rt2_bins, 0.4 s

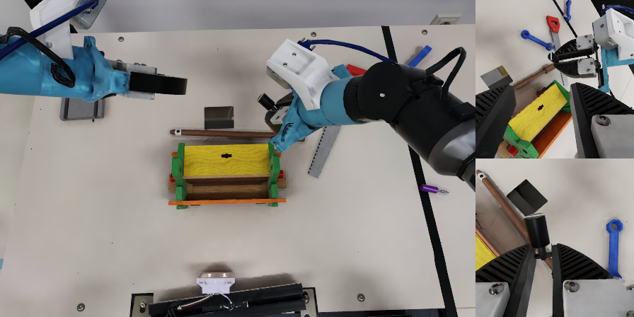R 372 -111 111, 38 39 -84, 74 -68 2, 15. L 356 55 231, 24 -78 -58, -54 -60 59, 53. Camera 105 -31 619, 34 -1 -94, -3 -100 0

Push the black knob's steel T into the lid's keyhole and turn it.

0 126 160 146 140 103 143 255 129 127 127 128 130 127 115
